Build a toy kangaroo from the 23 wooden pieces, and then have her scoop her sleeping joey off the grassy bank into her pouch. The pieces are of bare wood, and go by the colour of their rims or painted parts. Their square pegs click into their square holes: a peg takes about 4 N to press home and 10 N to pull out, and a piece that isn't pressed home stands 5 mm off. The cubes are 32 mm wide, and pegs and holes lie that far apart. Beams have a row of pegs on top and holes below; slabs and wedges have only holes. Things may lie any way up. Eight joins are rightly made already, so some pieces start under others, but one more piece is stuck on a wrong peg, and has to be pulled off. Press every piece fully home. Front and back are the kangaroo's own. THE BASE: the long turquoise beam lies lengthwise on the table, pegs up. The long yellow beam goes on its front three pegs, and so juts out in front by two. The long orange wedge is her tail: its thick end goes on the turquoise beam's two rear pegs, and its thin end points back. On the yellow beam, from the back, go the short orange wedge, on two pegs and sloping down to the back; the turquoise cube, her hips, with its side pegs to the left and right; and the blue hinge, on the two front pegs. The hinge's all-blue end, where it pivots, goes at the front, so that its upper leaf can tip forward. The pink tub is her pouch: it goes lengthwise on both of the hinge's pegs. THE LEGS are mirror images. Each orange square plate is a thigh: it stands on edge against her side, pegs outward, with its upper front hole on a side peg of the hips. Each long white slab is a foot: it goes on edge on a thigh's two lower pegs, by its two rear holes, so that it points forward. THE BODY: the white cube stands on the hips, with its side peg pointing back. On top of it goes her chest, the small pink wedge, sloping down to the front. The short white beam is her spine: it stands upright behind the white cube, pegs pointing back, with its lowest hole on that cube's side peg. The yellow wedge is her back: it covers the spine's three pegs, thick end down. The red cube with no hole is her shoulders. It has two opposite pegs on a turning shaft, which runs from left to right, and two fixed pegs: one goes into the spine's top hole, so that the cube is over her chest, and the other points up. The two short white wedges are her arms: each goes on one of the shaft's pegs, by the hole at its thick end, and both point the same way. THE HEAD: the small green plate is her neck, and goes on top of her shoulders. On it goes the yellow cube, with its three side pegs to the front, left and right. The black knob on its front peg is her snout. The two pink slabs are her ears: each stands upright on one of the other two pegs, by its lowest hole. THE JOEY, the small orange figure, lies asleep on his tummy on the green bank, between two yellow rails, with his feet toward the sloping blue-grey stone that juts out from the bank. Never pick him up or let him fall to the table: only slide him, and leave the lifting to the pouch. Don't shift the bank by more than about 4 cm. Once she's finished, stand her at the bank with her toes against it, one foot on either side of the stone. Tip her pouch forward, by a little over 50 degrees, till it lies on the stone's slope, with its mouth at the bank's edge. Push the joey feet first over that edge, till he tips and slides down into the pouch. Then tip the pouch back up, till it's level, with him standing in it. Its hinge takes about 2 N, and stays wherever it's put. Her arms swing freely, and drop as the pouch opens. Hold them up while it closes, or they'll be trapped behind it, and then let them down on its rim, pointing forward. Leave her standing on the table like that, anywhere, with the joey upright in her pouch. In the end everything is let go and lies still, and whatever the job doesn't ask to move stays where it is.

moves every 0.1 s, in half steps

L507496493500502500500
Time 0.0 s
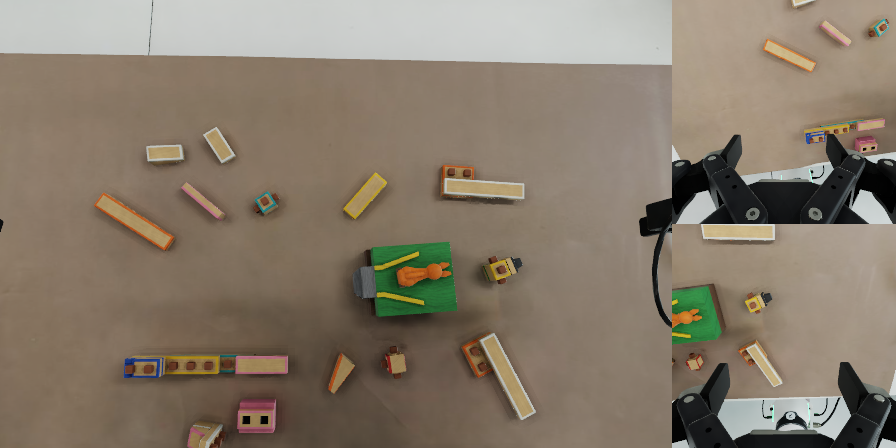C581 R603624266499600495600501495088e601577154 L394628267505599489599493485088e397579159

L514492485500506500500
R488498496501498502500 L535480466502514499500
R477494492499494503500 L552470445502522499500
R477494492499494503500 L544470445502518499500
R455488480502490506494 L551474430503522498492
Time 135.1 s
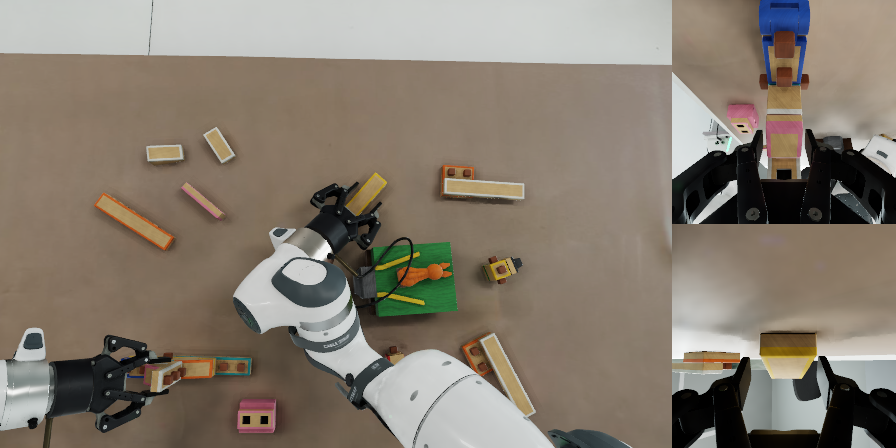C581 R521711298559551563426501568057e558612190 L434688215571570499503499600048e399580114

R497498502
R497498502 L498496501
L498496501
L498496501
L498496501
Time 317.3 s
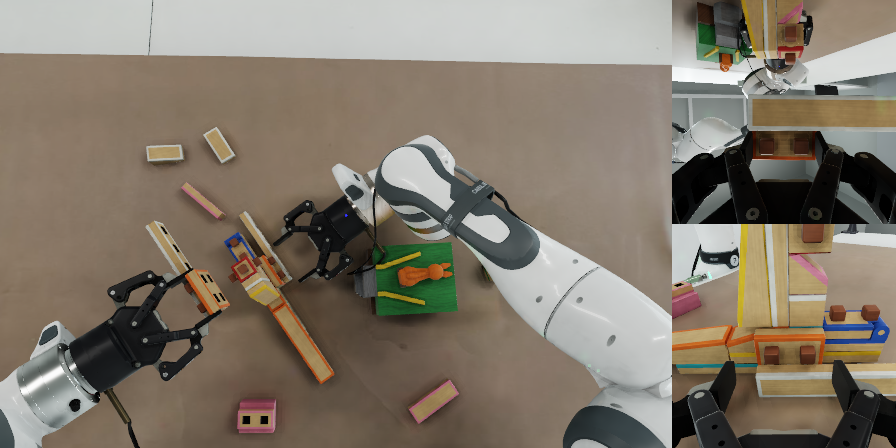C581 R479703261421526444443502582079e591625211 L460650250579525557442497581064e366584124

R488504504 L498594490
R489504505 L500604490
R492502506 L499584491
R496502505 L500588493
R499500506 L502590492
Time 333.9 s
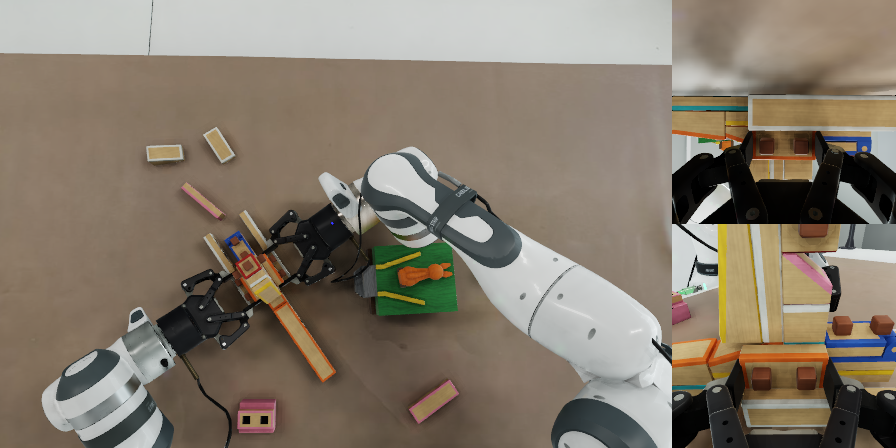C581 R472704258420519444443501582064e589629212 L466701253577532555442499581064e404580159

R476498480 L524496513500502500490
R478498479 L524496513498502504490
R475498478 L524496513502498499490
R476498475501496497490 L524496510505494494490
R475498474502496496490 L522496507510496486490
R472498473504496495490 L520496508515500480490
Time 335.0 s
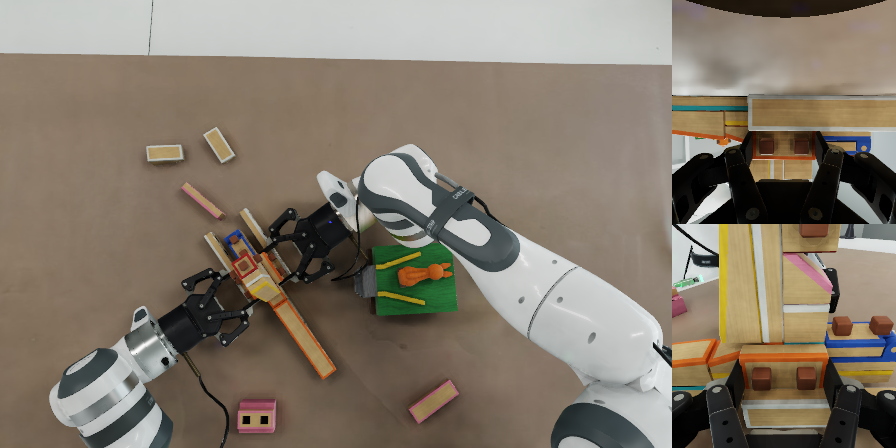C581 R471705259420524445443501582064e588628212 L466702254578525557441500581064e408581163

R473500468 L520494501499504506490
R481498472 L516494499499504503490
R485498474 L512496496
R487498477 L511496495502502499490
R492498481 L507498493
R497500485502498496490 L502498492502502496490
R499500488 L500500490
R499500488 L500500490
R499500488 L500500490
R499500488 L500500490
R499500488 L500500490
R499500488 L500500490
R499500488 L500500490
R499500488 L500500490
R499500488 L500500490
R503500493 L493502490502500496490
R506500498501500497490 L489504491501498497490
R510500500 L489504491
R513500505 L489504491
R513500505 L489504491
R513500505 L489504491
R513500505 L489504491
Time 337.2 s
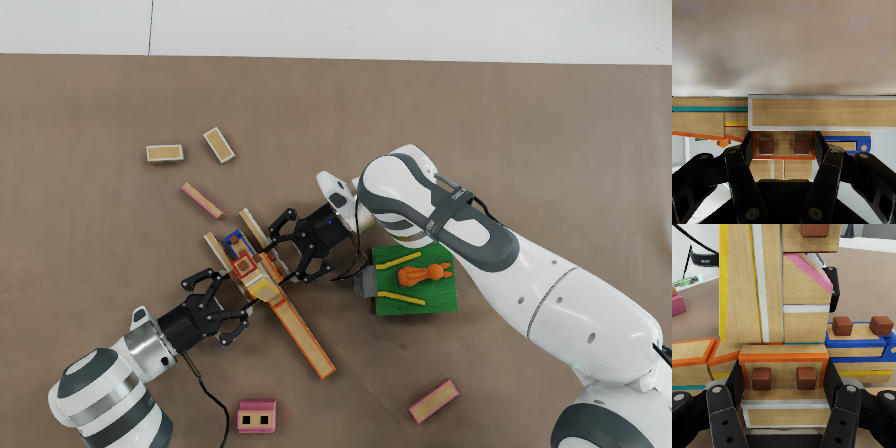C581 R471705259420524445443501582064e588628212 L465702254578526557441500581064e407581163

R513500505 L489504491
R515500507 L490504492
R516502509 L491504494
R514502510 L492506496
R515504511 L491506497
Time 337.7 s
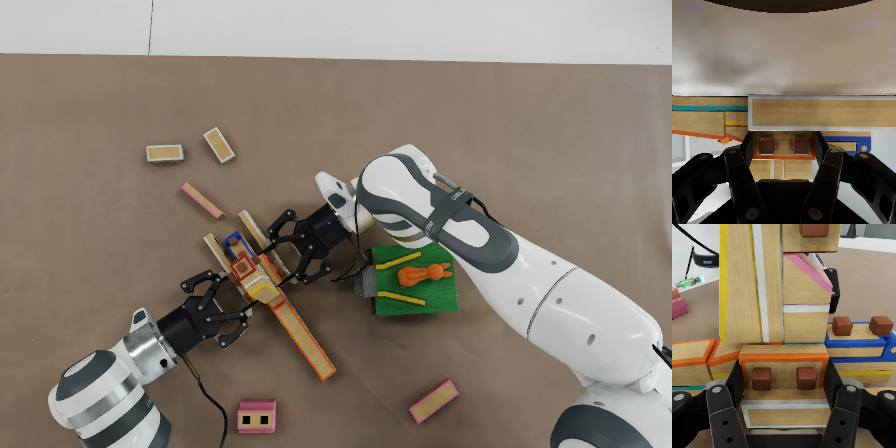C581 R471704258421524444443501582064e588628212 L465702253578524557441500581064e407581163

R512504511 L491508497
R512504511 L491508497
R512504511 L491508497
R512504511 L491508497
R506508508 L494510499
R499510506500500500490 L500514500500500500490
R499510506 L500512500500500500516
R500508507 L500512500500500500516
R500508507 L501512502499500503516
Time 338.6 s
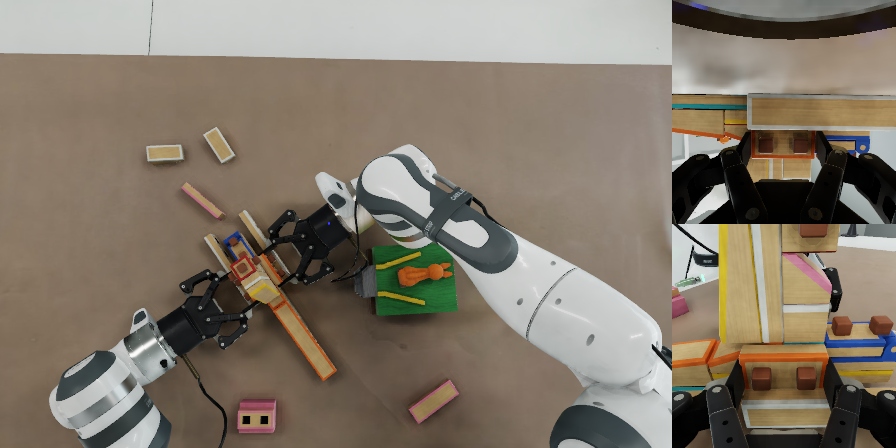C581 R471705258421524444443502582064e588628212 L465702254578523558440501580074e408581163

R499506506 L502512499499500503511
R497506507 L507512495
R497506507 L510512493
R497506507 L510512493
R497506507 L509512496
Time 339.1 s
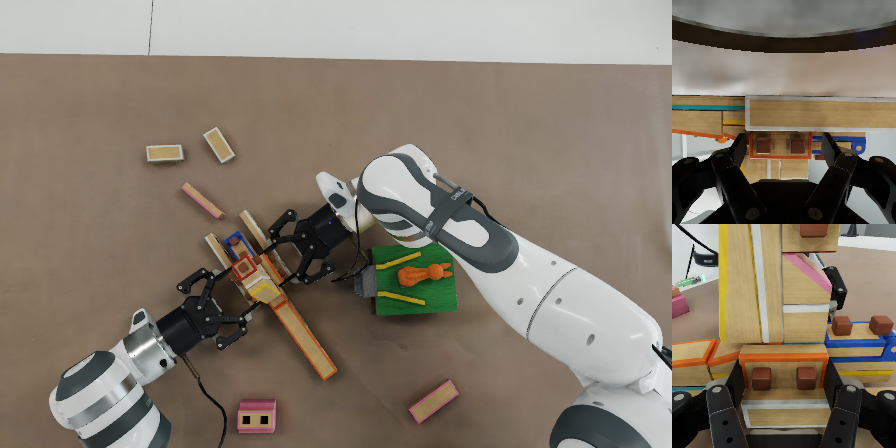C581 R472705258421524444442502582064e588628212 L465703253578523558440501580080e408581164

R496506505 L506508498
R496506505 L504506499
R496506505 L504502502
R495504503 L497498499
R495504503 L491494494
R497502502 L477484484
R497502502 L461474476499502503500
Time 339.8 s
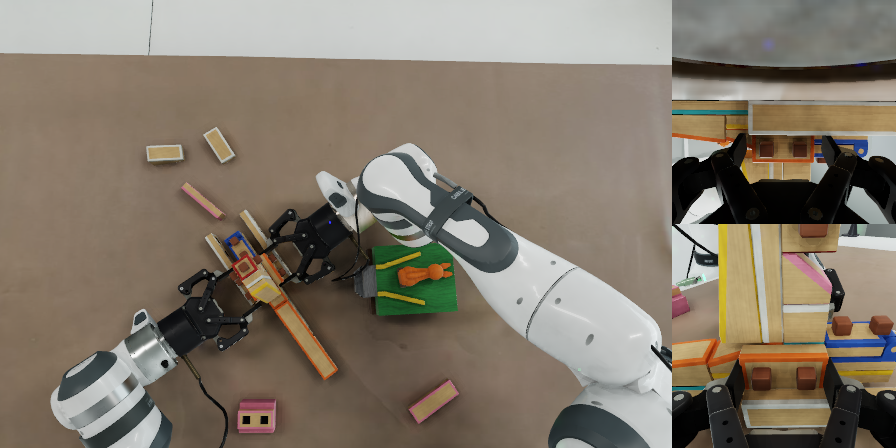C581 R472705258421524444442502582064e587628212 L465704253578524558440500580080e407581163

R496500501 L448450468501504512500
L437424458501506519500
R496500501 L447422462500504514500
R497498499 L456396465503506515500
L463386465505508518500
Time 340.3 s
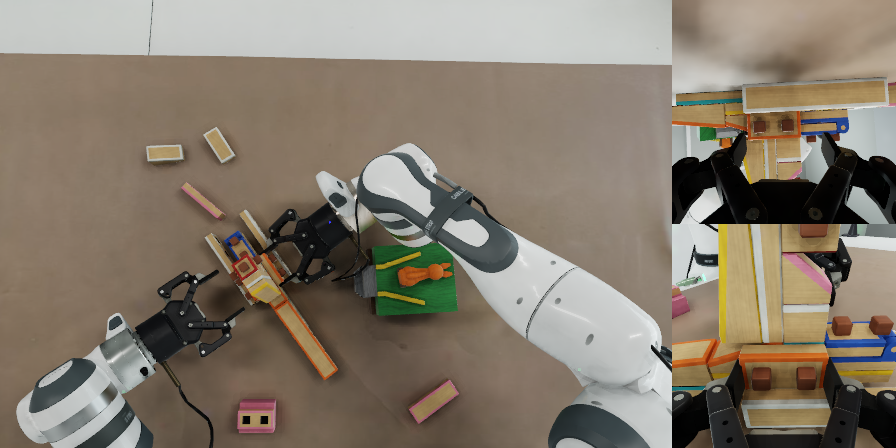C581 R472705258421524444442502582064e587628212 L458697251575534557442493581080e395578152

L468388468503510522500
L469378473504510524500
L467374477505512525500
R497498499 L464378483505510525500
R497498499 L459378490506510530500
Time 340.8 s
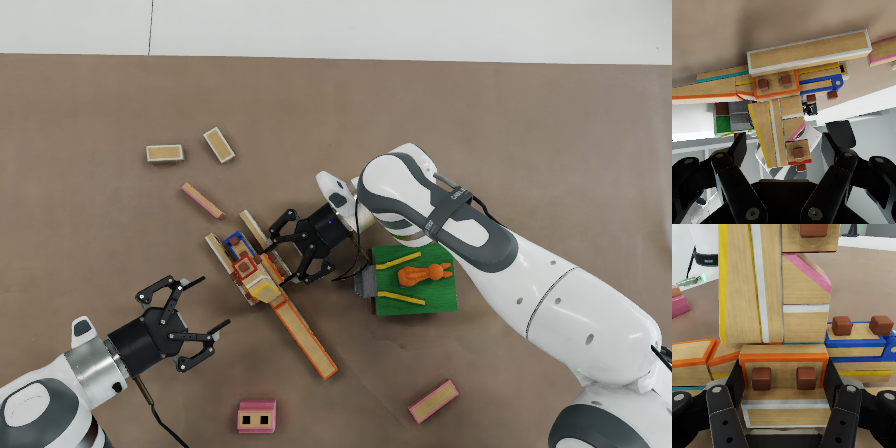C581 R472705258421524444442502582064e587628212 L455681247572548550452484586080e380578134

R497498499 L454378493508510533500
L458396495509506528500
L451400493511508529500
L444410486508512533500
L433414481506514540500
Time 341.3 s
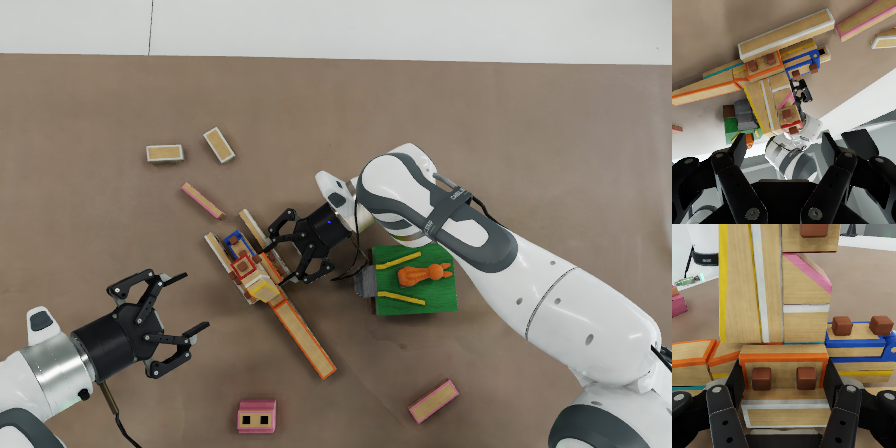C581 R471705259421524444443501582064e587628212 L451666247565562544465473590080e376581121

L429416479505516543500
R501498497 L427414480505518543500
R501498497 L430414483505518543500
R501498497 L429422486502518542500
R501498497 L432434489503516539500
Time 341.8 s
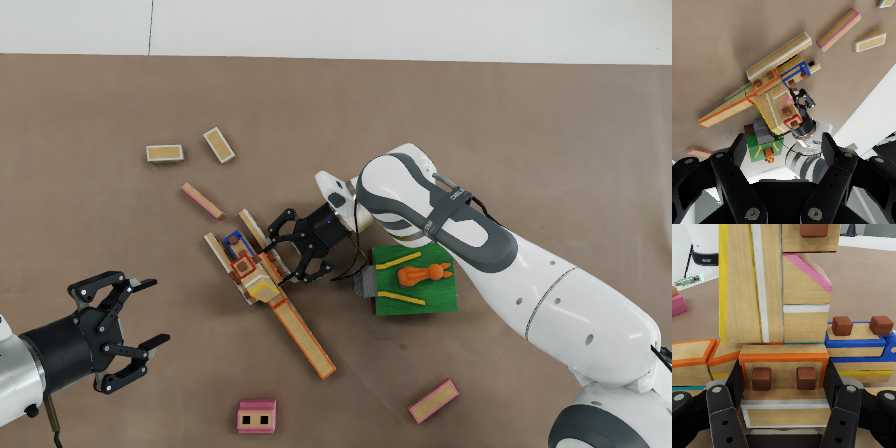C581 R471705259421524444443501582064e587628212 L442655244554577534488467594080e384583108

R501498497 L440450491503512532500
R502498496 L441464492502508528500
R502498496 L444476490502506523500
R502498496 L445482492502504523500
R502498499 L447484493502504520500
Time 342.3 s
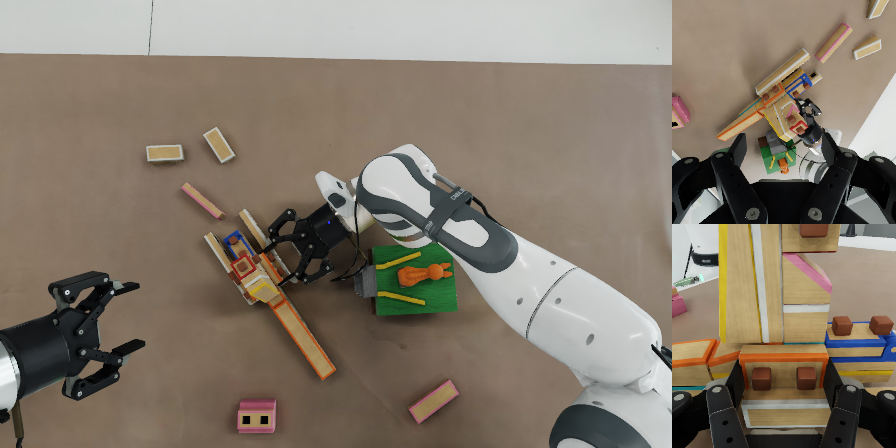C581 R471705258421524444443501582064e588628212 L437652242547584529499468595080e387583107

R502498499 L451484495503502518500
L452486497504502517500
L452488497504502517500
L452490497504502517500
L454490498505502514500
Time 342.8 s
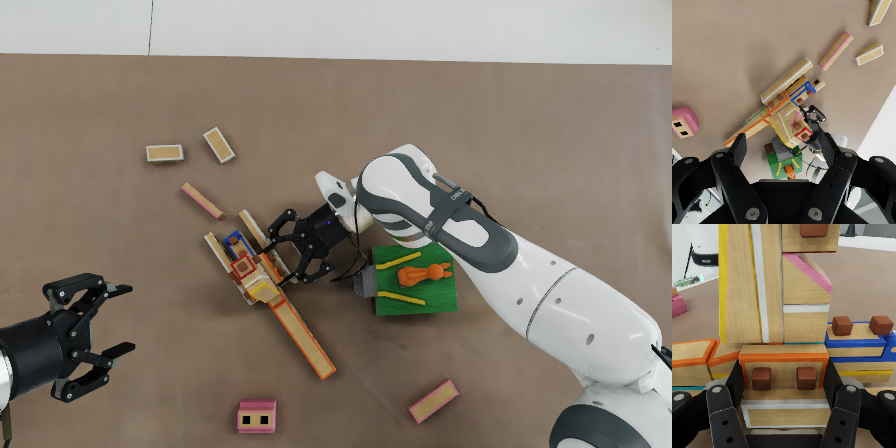C581 R471705258421524444443501582064e588628212 L434653241544586527504468595080e387583107

L458488500505500511500
L462486502505498511500
L464486501505498511500
L467486501505498511500
L467486501504498509500
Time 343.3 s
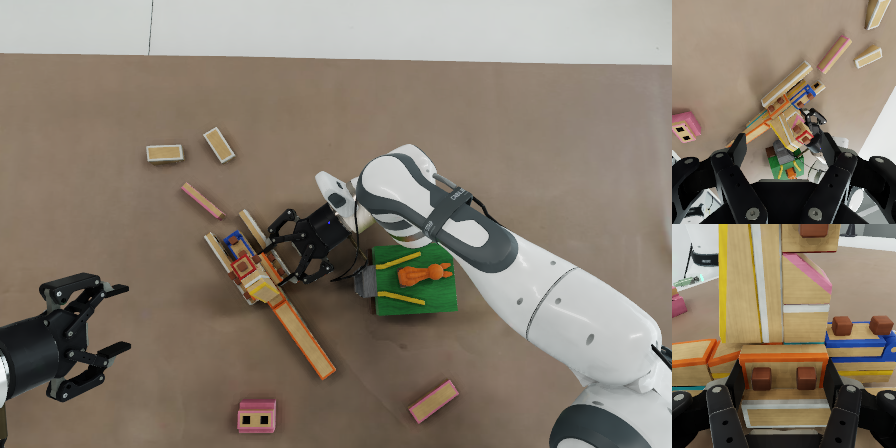C581 R471705258421524444443501582064e588628212 L432653242542587527505468595080e387583106

L473484499505498507500
L481486496
L490490492
L497494492
L500498493
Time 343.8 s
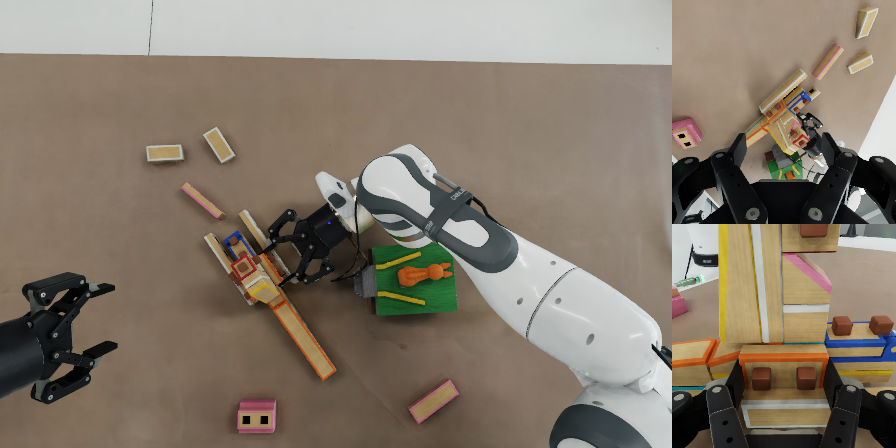C581 R471705258421524444443501582064e588628212 L429651242540587529506466594080e388584105

L502504496
L502506496
L503508498
L502506499
L502504499
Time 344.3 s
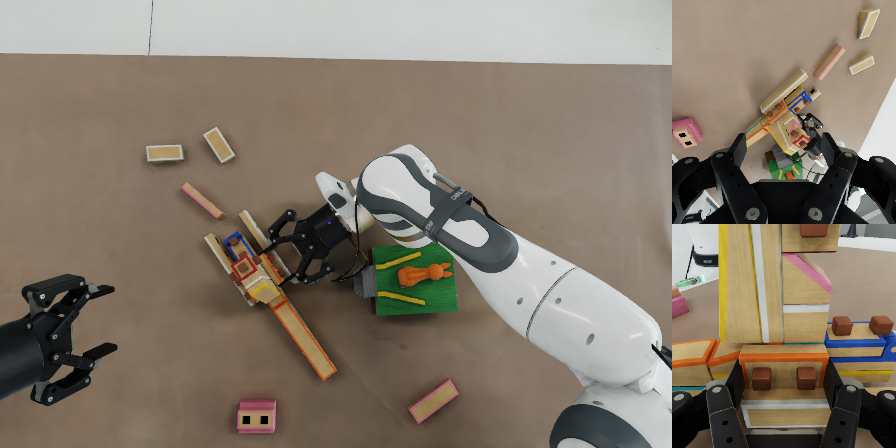C581 R471705258421524444443501582064e588628212 L429651241540587529505467594080e388584105

hold
hold
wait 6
R498502501
R497504502
R497504502500500500516
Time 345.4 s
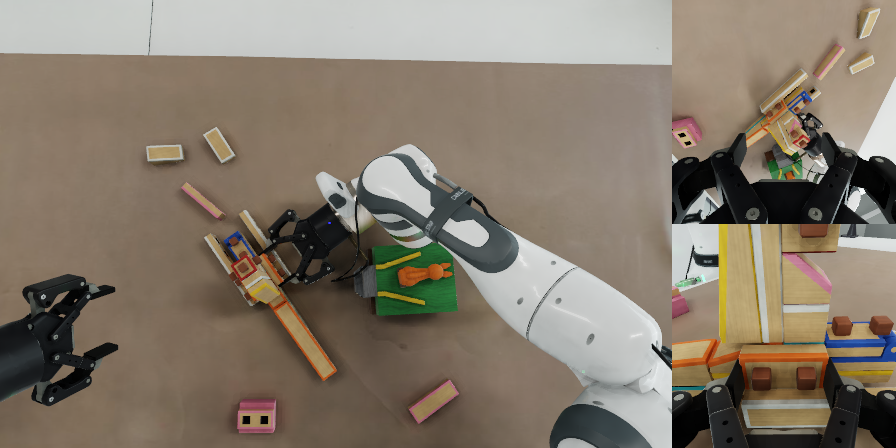C581 R471705258421524444443501582064e588628212 L429651241540587529505466594080e387584104

R497504502500500500516
R497504502500500500516
R497506502500500500513
R498512501
R499514498
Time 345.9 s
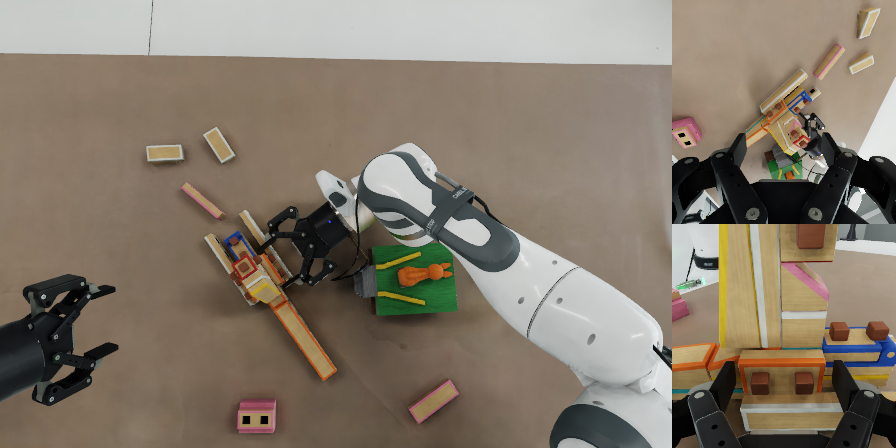C581 R471704258421523444442501582079e588628212 L429651241540587529505466594080e387584105

R499514498
R499514498
R497512499
R497510499
R497508499
R503502505
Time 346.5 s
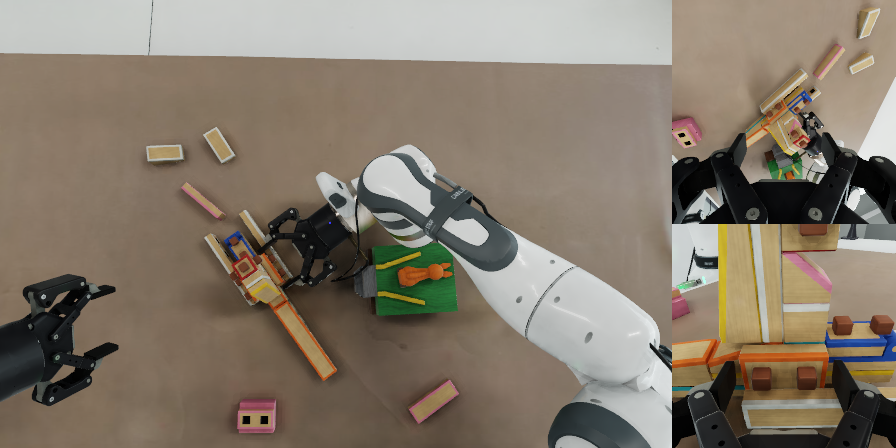C581 R471705258421523444442502582079e588629212 L429651241540587529505466594080e387584105

R510496510
R524486520503500498500
R537476528505500497500
R545452530509500489500
R550426526512498482500
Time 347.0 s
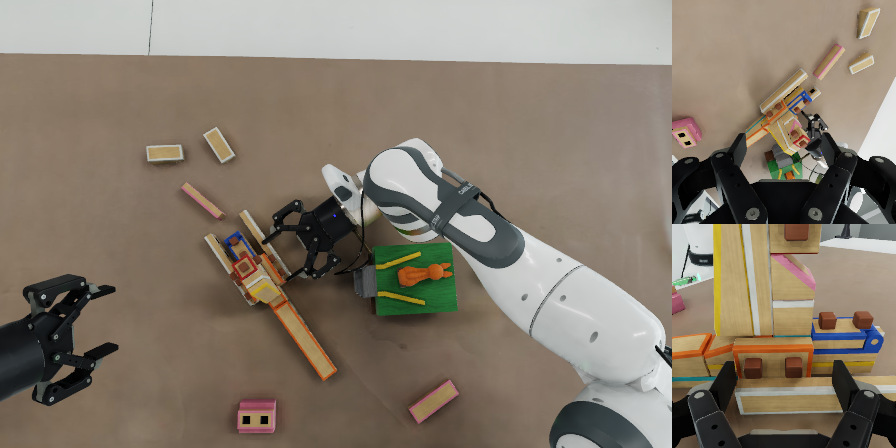C581 R474703263420524446444500583079e588627211 L429651241540587529505466594080e387584105

R544394511518496470505
R538372498524496457505
R531360488528496449505
R527358479530498445500
R526366477531500442500
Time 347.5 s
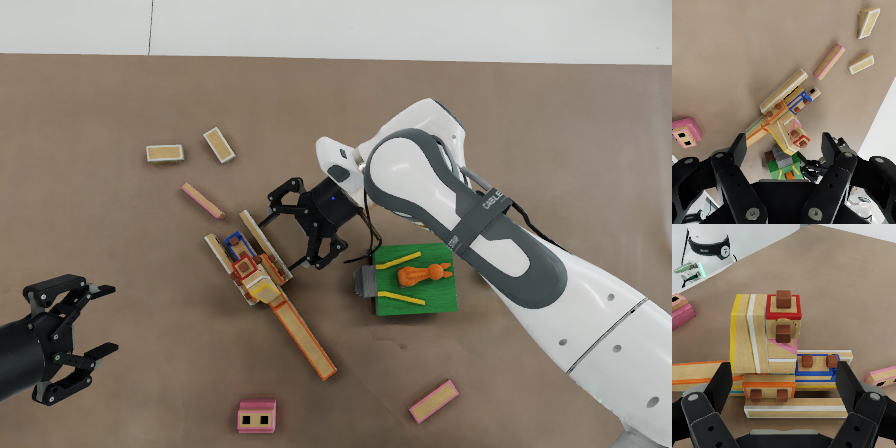C581 R476679266427547450443498582084e587611203 L429651241540587529505466594080e387584105

R527374479531502442500
R529390482528502446500
R528400488527502452500
R528424495520502462500
R526446499513504469500
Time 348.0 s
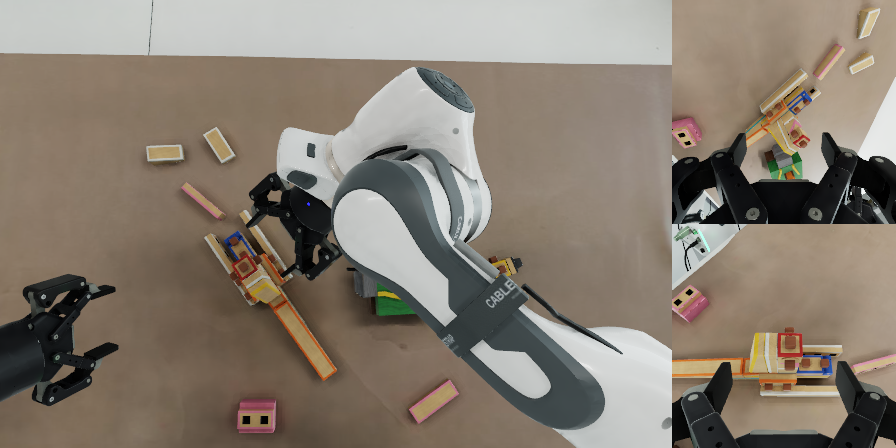C581 R476658264442571461442498581084e583598190 L429651241540587529505466594080e387584105

R526474502507504478500
R524494503503504483500
R523502501501502487500
R522502500499502488500
R520502498499502488500
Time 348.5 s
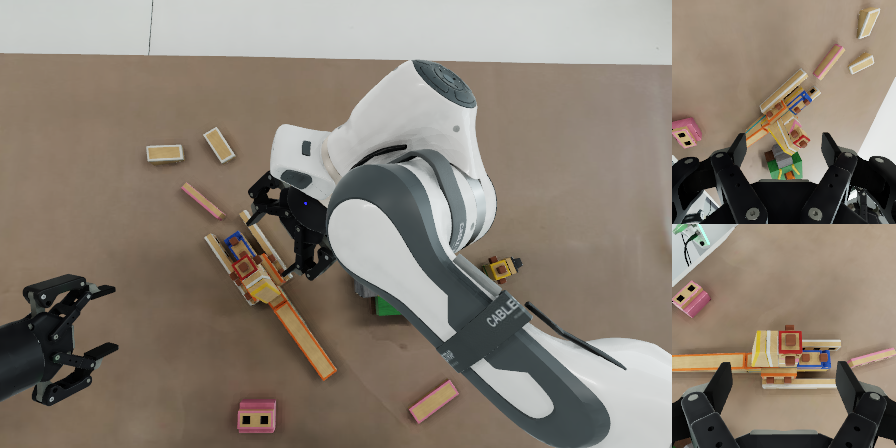C581 R477656264445574462442499582084e582597189 L429651241540587529505466594080e387584105

R519500499500502490500
R514498500502502492500
R509496499501502494500
R506496498
R505496497
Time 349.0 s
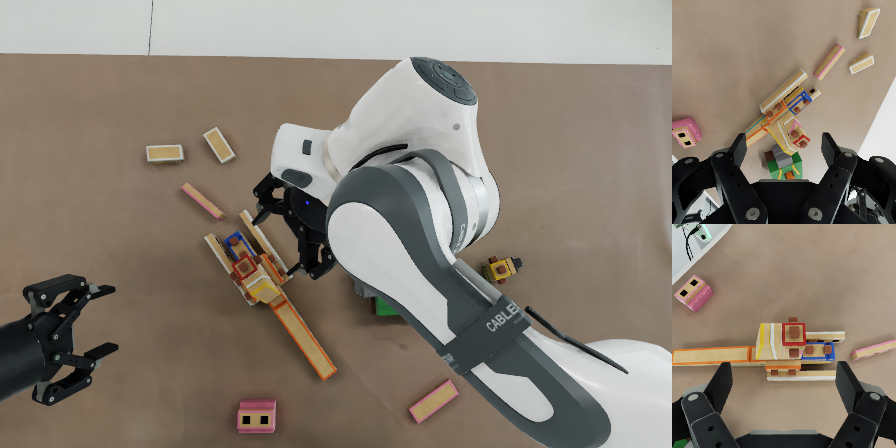C581 R479656264447576463443501582084e582597189 L429651241540587529505466594080e387584105

R503498498
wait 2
R501504497
R501504497
R501504497
hold
R497506492501498497500e497496495
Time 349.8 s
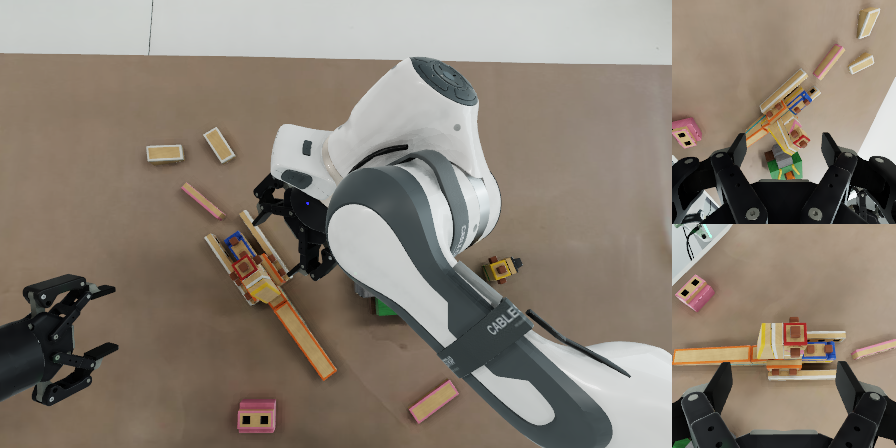C581 R479656264448577463443501582084e582597188 L429651241540587529505466594080e387584105

R488516472504494492500e488492486
R474532445513486484500e476484473
R461548413519478475500e465476453
R452558385529470468500e456466433
R451562366538464464500e452458414
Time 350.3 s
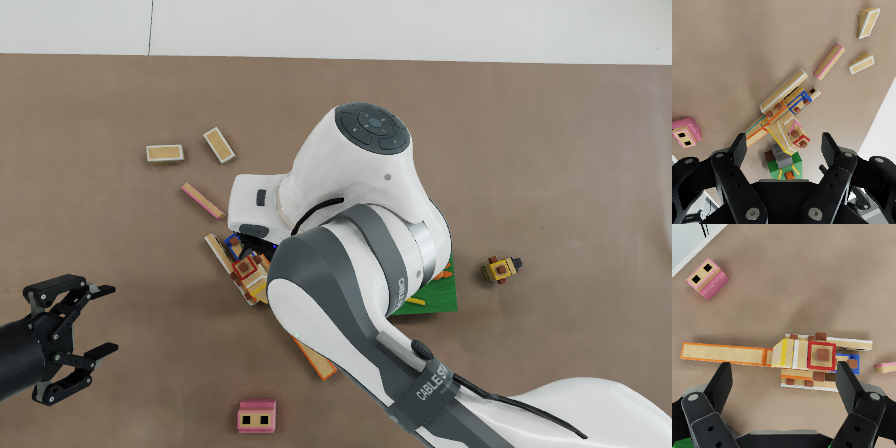C581 R474664251464586464433503574084e577594183 L429651241540587529505466594080e387584105

R456560353544458462500e457452399
R467552347550454463500e467448386
R479542347553448468500e483448380
R489530352555444471500e499448379
R497520356554442477500e516450382
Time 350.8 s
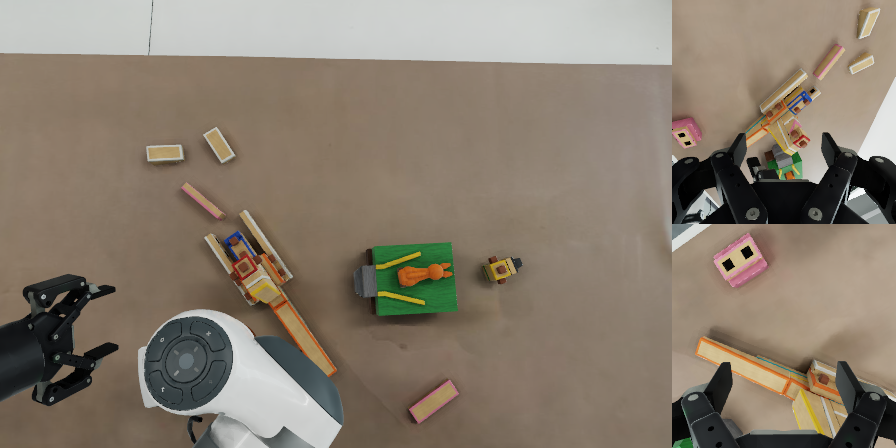C581 R467673222495599487413502549084e570587164 L429651241540587529505466594080e387584105

R503510364553442482500e530454392
R504504373550442487500e542458403
R506500382543444492500e549464417
R505498395537448497500e551470433
R504498412530454498500e548478450
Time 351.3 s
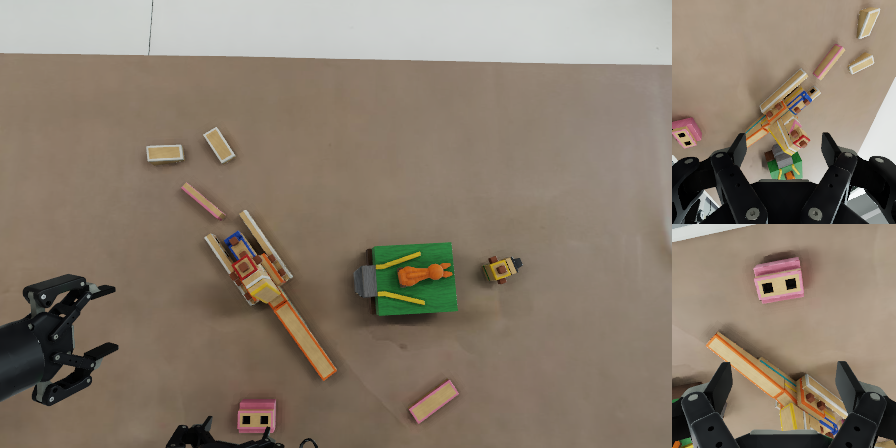C581 R467673198504598517401502516084e575580148 L429651241540587529505466594080e387584105

R503498430523464501500e541484464
R501500453516474501500e530490479
R497500475508484502500e516494489
R493502490504490502500
R491502497502494503500
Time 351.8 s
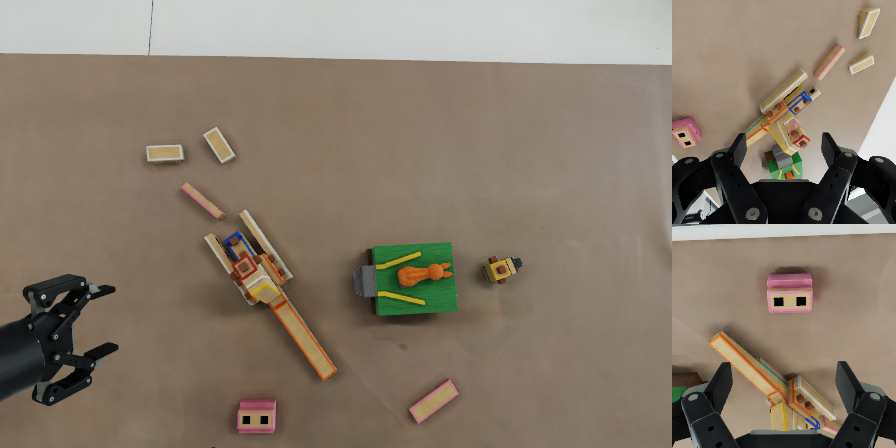C581 R469672191503597525400502504084e580578143 L429651241540587529505466594080e387584105

R486502497502494503500
R487500495502494503500
R487500495502494503500
R488500494501494502500
R492500496
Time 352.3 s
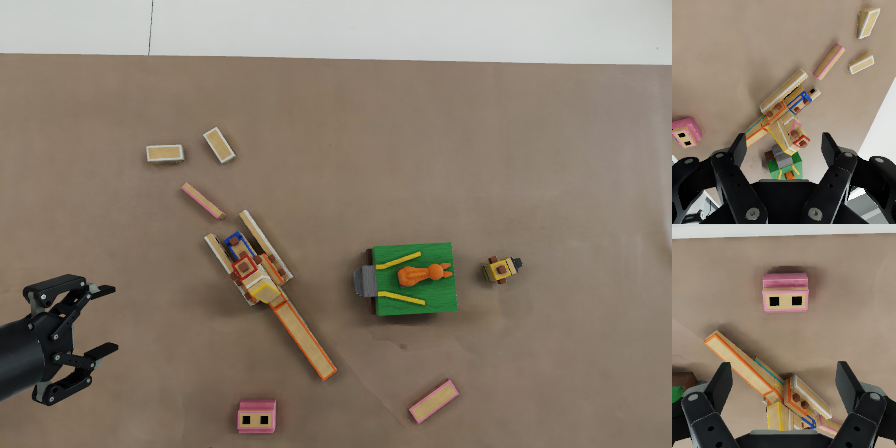C581 R468672191501597525400500503084e580578143 L429651241540587529505466594080e387584105

R495500496
hold
hold
hold
R498512501
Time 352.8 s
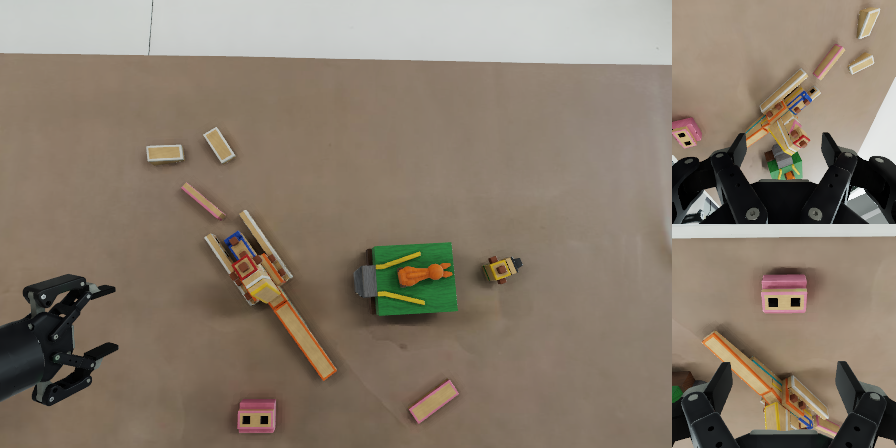C581 R467672191501597526400501502084e580578143 L429651241540587529505466594080e387584105

R498524501
R499552503
R499578503
R498572504
R496584508
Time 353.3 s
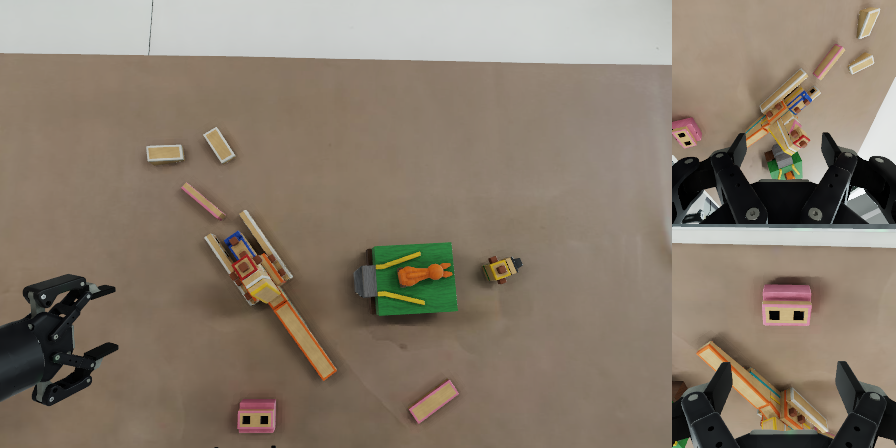C581 R468681189500597525400501499084e579578144 L429651241540587529505466594080e387584105

R494584512500506500500
R492586513501508502500
R492574513501508502500
R492564513500508500500
R492554513500508500500
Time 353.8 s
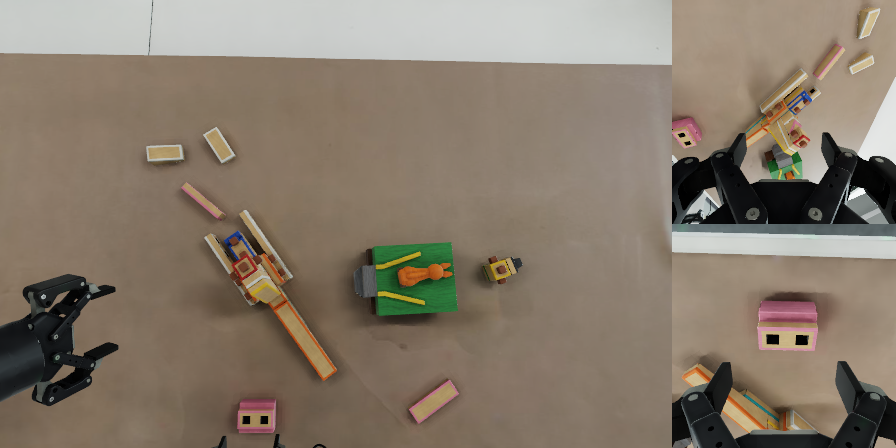C581 R468693189500597525400501498084e574580145 L429651241540587529505466594080e387584105

R493546515501508502500
R493542515501508502500
R495538513501508502500
R495534513500508500500
R492526513500508500500
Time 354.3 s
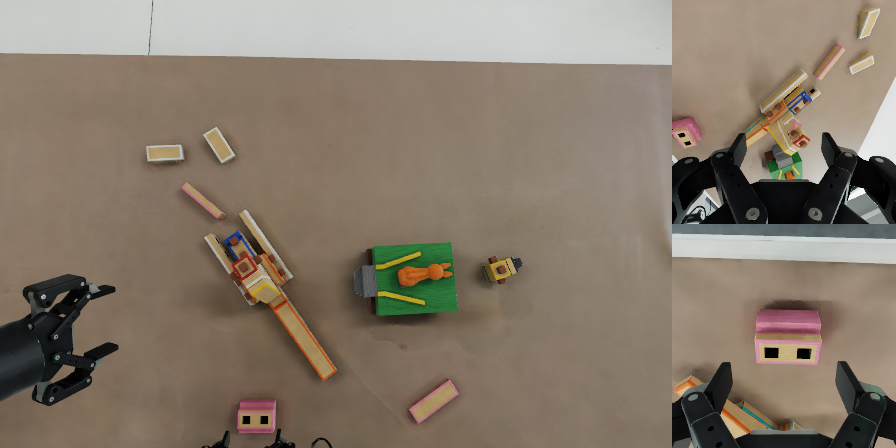C581 R468699190500597525400501498084e572581146 L429651241540587529505466594080e387584105

R492526513501508502500
R491528516501508502500
R493530515501508502500
R493526515500508500500
R493522515500510500500
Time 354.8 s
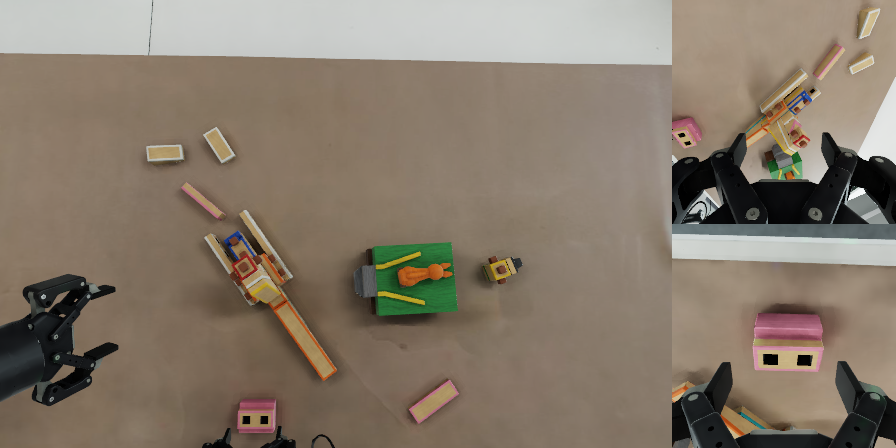C581 R468701190500597525400501498084e571582147 L429651241540587529505466594080e387584105

R492516513500510500500
R492512513501508502500
R492512513501508502500
R492512513501508502500
R491512511500508500500
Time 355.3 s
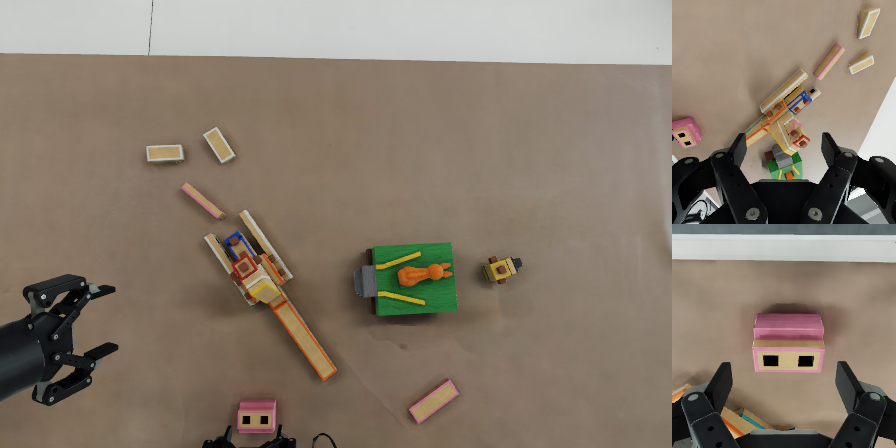C581 R468702191500597526400500500084e570582147 L429651241540587529505466594080e387584105

R491508508
R490504507
R492500503
R497498499
R502496499
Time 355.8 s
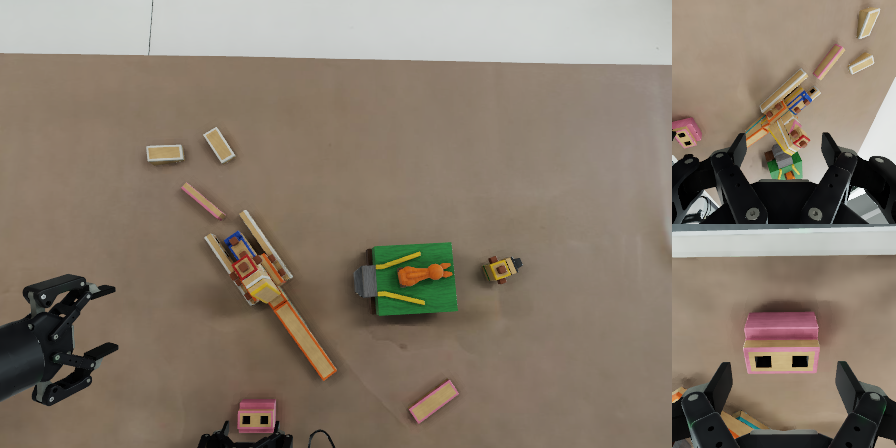C581 R467703192501597525400500502084e568583148 L429651241540587529505466594080e387584105

R503496498
R503496498
R506498498
R506498498
R506498498
R505498497
R503498498
R503496498
R503496498
R501496497
R501496497
R501496497
R502496499
R503502501500496500500
R501508502
R502522506501494502500
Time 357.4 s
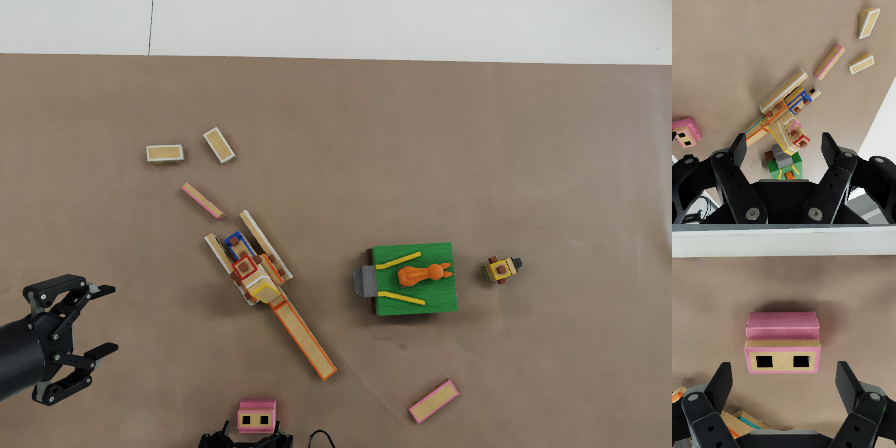C581 R467703192501597526400501502084e568583148 L429651241540587529505466594080e387584105

R501532509501494502500
R501540509501494502500
R497536509
R496538512
R493538515
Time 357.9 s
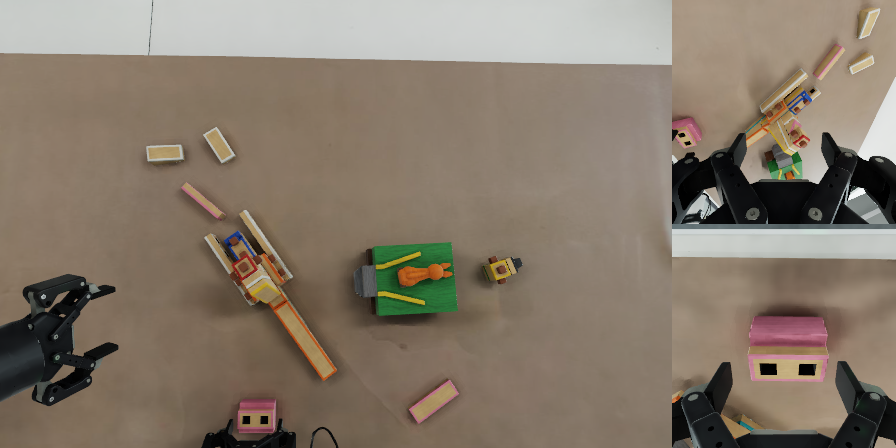C581 R468706192502596526400502500084e567583148 L429651241540587529505466594080e387584105

R493538515
R493540515
R492536513
R494534512
R494532512
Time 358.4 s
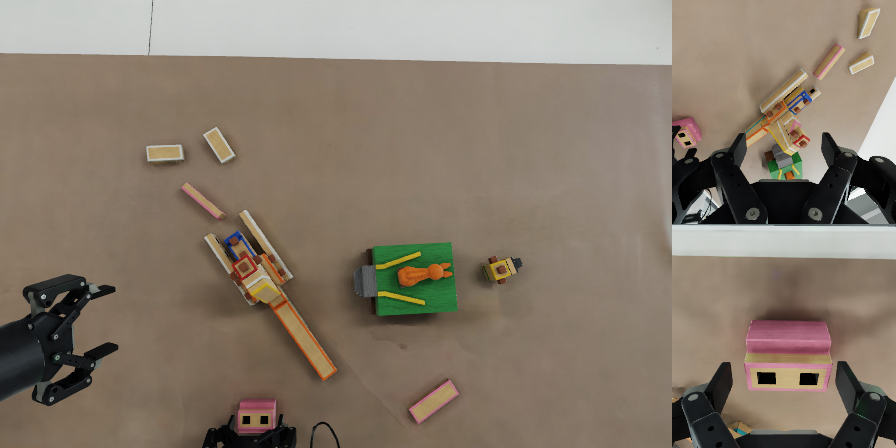C581 R468709193502596526400502499084e566584149 L429651241540587529505466594080e387584105

R492528510
R492524510
R494522509
R494520509
R494520509
R494520509
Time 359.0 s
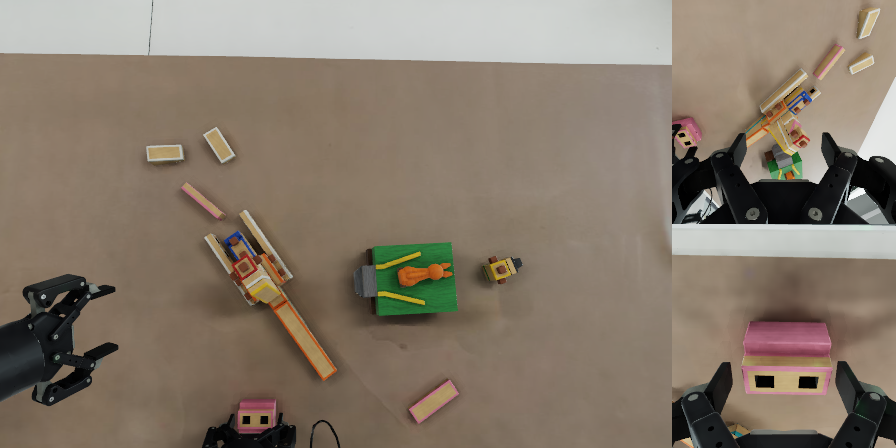C581 R468710193501596526400501499084e565585149 L429651241540587529505466594080e387584105

R496518508
R496514505
R497506502
hold
R497496499
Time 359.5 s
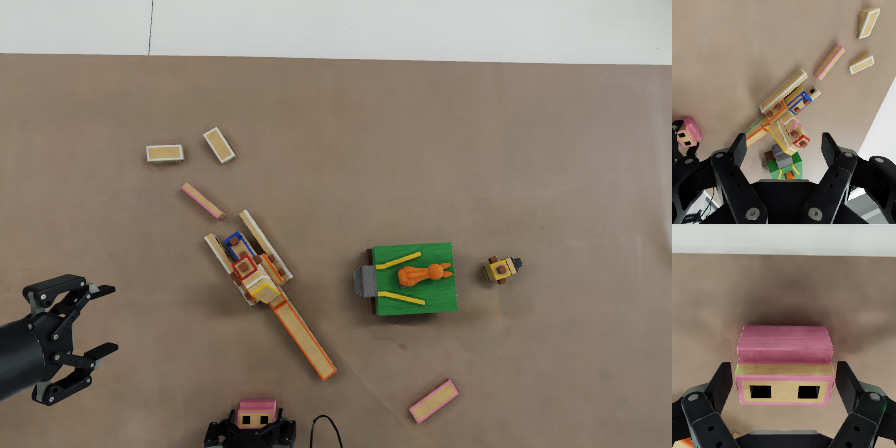C581 R467713194500597526400500499084e564585150 L429651241540587529505466594080e387584105

R500496500
R500496500
R500496500
R500496500
R500496500
R500496500
R500496500
R500496500
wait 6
R502498499499500498460
R502498499499500498460
R502498499499500498460
R502498499499500498460
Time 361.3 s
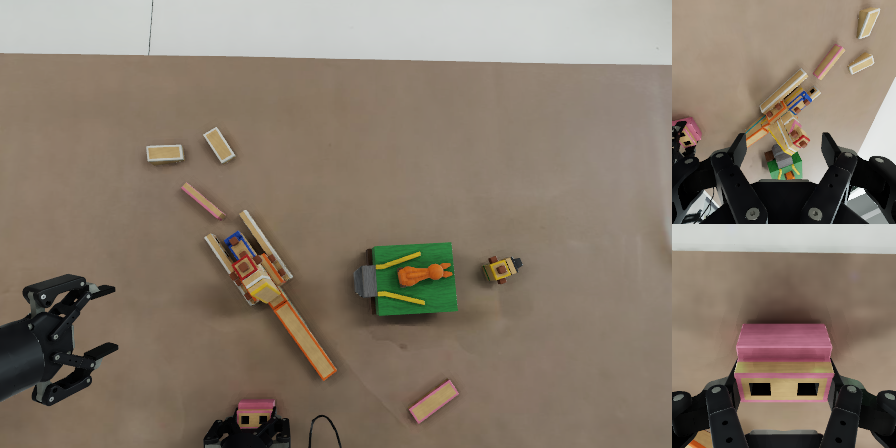C581 R467712195500596526400500499064e564585150 L429651241540587529505466594080e387584105

R503500498499500498460
R503500498499500498460
R502500499499500498460
hold
hold
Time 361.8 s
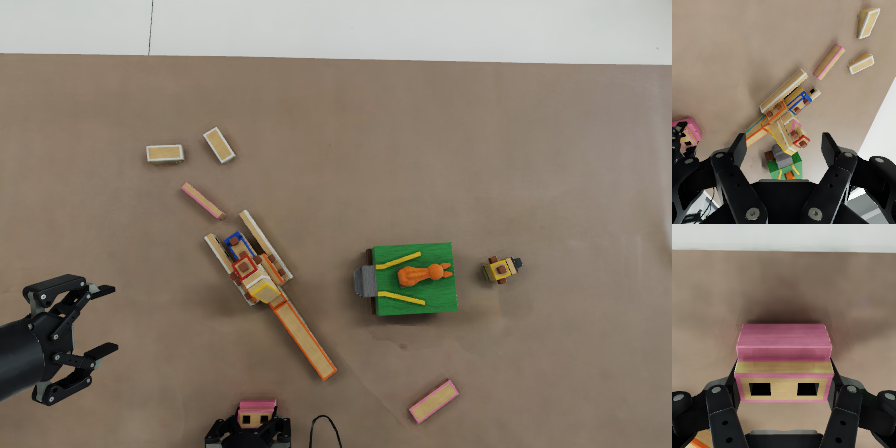C581 R467712195501596526400501500064e564585150 L429651241540587529505466594080e387584105

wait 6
R499492498
R499486498
R500464500495500503490
R501444502493502507490
R502420510487506514490
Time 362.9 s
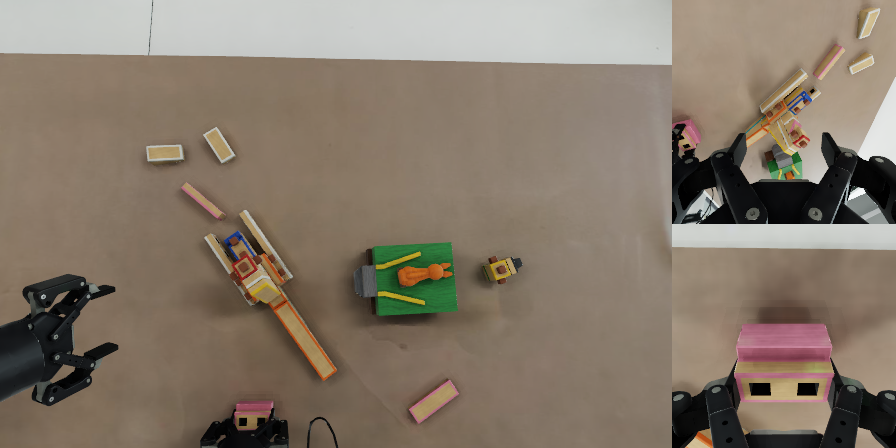C581 R466708195499597524400499500064e566584149 L429651241540587529505466594080e387584105

R505404518482512520490
R507396527475516527490
R508392533473518531490
R511394534470520533490
R511398534470520533490
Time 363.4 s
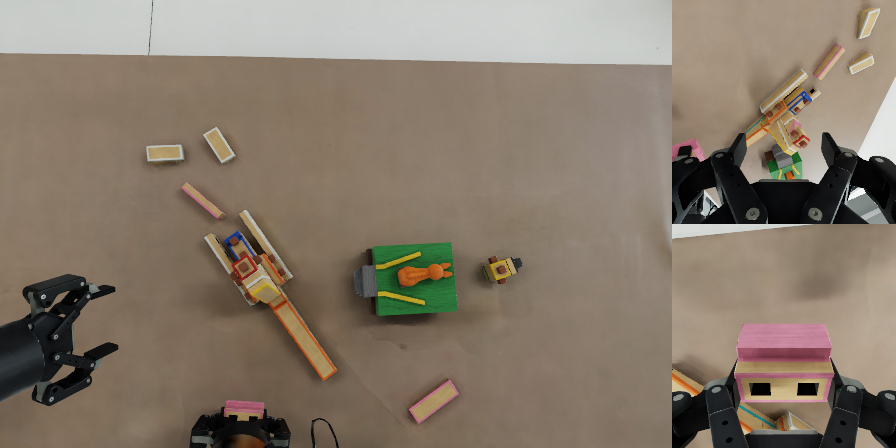C581 R465688200483598508402482512064e577580148 L429651241540587529505466594080e387584105

R512402531467520533490
R510402532466522531490
R508404536464522530490
R506406540463522528490
R503418547462520526490
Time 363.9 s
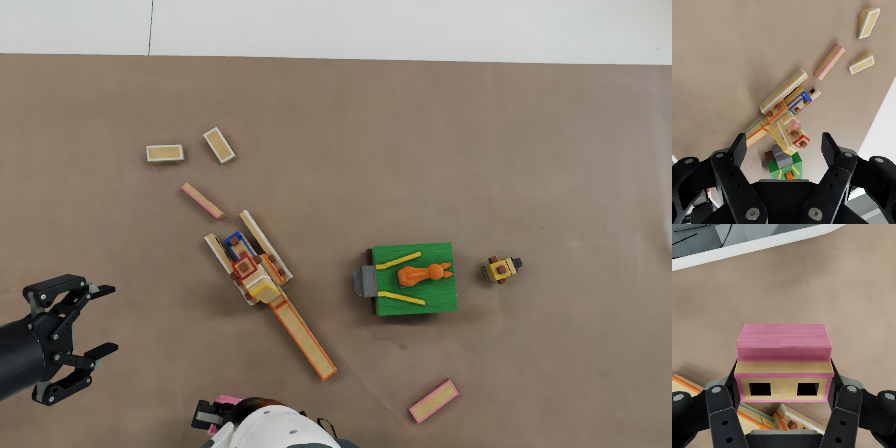C581 R465669205463592488410468530064e585577147 L429651241540587529505466594080e387584105

R501430550462520526490
R500446556461520525490
R499456562461520525490
R497464563458520524490
R493470568457520522490
